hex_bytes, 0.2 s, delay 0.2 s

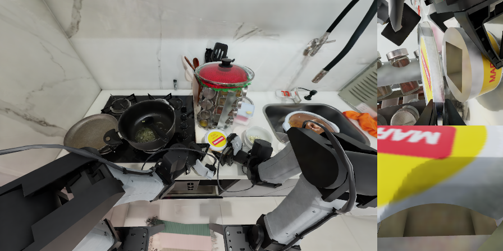R 157 541 283, -66 36 66, 70 0 71, 91. L 80 463 240, 73 27 63, -20 96 -17, 8. Camera 554, 1 80 60, 100 -1 0

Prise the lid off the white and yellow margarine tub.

8008008008008008002178028037FC800800800FFF
